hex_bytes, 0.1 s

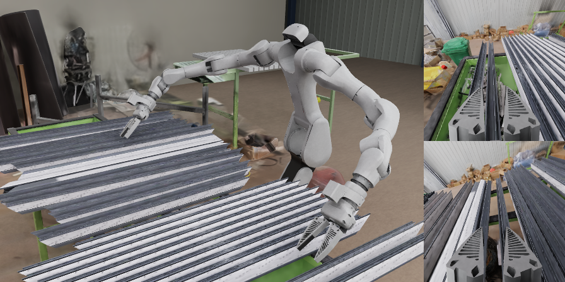R -451 739 2115, -51 67 -53, -51 26 82, 61. L 283 729 1062, -63 65 -42, -51 6 86, 63. Camera 955, 0 34 94, 100 0 0

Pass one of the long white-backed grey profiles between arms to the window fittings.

7BD7A085B86C8398667C7800800800800800800795
